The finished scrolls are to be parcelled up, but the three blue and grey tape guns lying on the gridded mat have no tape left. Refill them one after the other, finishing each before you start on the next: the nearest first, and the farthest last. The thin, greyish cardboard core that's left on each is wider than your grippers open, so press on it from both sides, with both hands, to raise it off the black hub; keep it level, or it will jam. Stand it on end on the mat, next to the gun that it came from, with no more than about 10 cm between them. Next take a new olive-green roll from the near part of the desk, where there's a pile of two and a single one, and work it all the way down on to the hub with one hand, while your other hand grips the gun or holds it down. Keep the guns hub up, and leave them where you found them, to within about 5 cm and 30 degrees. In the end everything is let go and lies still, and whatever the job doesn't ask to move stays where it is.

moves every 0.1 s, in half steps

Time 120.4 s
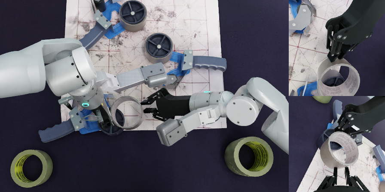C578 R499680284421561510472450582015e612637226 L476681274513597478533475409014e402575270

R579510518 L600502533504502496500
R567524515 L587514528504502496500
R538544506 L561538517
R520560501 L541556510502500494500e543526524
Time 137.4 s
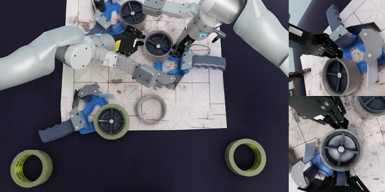C578 R518692326472596499538512592015e591612271 L496691335559571540472564428014e399602271

R486448507 L517450487500506496500
R486446503 L519446487500506496500
R488446503 L519446485
R488446503 L519448487
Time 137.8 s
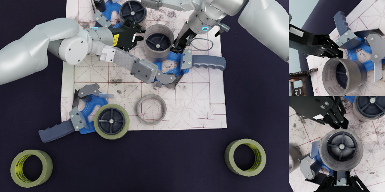C578 R518683326473596499538512592015e592607272 L496682335559570540472564429014e397598270

R486464503 L519466487
R486480503e496484504 L517484487
R486490501e496488504 L519494483
R488490503 L519494483
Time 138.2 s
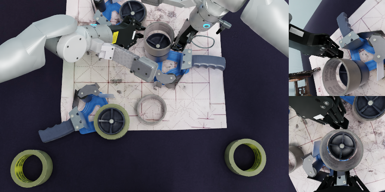C578 R518681326473596499538512592015e592605272 L496680336559570540472564429014e396597269

R488490501 L519494483
R486490501 L519494485
R486490503 L517494485
R486490503 L517494485
R494492510 L526494493
R503492520 L534496502
R524492543 L555496525
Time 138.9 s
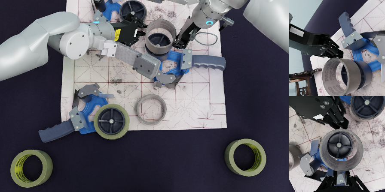C578 R521681329472596499538512592015e592604272 L498680338559570540472564429014e400597271

R539490560 L570498543
R552488574 L583496558
R556490579 L587498564
R552496578 L583506560
